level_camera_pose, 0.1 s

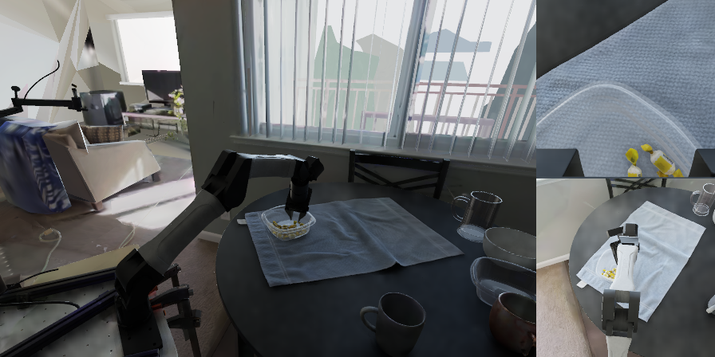R 99 535 861, 6 84 53, 95 11 -28, 25. Camera 587, 0 40 92, 100 0 0
R525634465506584553595511472025

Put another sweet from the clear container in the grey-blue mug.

R526636467509585552595509469024
